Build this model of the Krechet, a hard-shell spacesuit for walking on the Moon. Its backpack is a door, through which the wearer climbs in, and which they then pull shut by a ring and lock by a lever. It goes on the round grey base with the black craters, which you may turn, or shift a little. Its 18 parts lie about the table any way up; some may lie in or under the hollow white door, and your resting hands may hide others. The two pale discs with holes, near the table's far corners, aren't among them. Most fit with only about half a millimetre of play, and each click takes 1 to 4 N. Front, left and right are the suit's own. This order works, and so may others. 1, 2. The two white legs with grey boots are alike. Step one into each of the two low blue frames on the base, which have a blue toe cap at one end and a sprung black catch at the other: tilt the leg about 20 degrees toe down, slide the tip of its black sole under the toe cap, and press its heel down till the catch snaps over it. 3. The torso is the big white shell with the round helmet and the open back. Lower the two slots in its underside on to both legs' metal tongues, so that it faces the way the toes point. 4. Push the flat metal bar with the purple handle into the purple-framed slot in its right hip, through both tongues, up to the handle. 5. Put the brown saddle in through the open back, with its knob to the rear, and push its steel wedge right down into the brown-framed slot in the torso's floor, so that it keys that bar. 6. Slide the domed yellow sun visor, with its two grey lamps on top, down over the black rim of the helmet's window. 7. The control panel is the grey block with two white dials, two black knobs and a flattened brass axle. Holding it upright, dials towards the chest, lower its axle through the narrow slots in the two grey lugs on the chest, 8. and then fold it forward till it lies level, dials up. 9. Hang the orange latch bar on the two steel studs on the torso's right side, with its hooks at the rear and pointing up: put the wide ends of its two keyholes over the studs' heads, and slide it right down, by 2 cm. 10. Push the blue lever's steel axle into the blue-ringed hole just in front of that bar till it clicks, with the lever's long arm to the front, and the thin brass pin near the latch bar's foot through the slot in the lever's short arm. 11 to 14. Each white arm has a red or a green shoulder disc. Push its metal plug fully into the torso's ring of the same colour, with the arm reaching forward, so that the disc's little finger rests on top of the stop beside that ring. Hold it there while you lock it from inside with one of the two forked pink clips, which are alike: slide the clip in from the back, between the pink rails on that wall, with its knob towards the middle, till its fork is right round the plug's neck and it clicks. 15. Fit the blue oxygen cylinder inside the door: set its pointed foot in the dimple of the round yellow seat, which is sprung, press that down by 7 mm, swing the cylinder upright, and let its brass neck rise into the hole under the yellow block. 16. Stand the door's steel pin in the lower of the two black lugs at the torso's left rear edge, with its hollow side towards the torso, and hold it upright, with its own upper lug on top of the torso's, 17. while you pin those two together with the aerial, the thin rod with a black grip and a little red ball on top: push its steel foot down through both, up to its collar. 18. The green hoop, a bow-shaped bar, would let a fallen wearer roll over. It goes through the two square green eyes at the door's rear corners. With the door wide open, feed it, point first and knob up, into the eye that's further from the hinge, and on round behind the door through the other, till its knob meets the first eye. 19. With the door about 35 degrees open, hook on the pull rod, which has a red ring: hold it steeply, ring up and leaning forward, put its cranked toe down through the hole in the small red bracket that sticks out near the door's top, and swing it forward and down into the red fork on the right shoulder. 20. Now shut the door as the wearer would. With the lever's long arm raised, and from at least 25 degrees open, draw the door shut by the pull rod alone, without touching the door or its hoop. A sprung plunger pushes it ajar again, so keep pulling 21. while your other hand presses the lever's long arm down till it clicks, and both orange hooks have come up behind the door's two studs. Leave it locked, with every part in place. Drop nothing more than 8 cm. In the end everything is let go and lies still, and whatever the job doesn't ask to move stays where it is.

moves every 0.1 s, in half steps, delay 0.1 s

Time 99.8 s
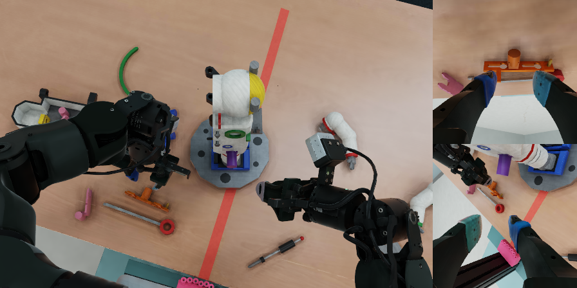C572 R518682293431563536571568517025e556653220 L467718304489595470592498461035e434646289

L494546481
L492542481
L495530489
L497520490e508516485
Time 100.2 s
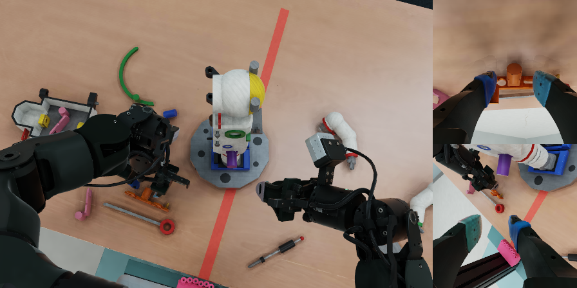C572 R518682293431563536571568517025e556653220 L466725301490595471591497460035e435649287

L498508494501500502466e505512488
L502502493498498499466
L501500498498500499479
L502500499500500500487
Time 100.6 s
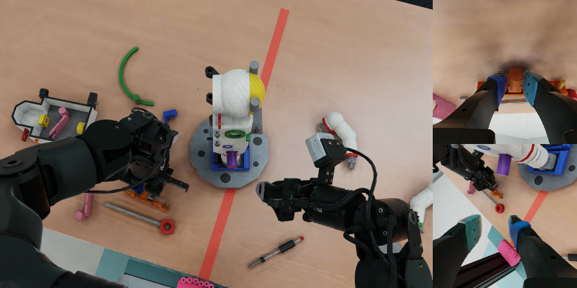C572 R518682293431563536571568517025e556653220 L465727300489595471591498459014e436651285

L502500499500500500487
L502500499500500500487
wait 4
L496472499
L490444501
L461434509519520494490
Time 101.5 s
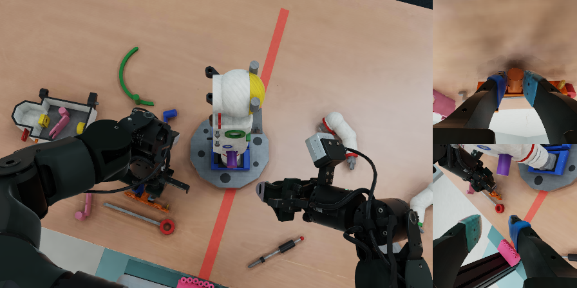C572 R518682293431563536571568517025e556653220 L465723299489595470591498459014e431648285

L437438519541538490490
L452438508553554489490
L485436492557562488490
L517432487559568483490
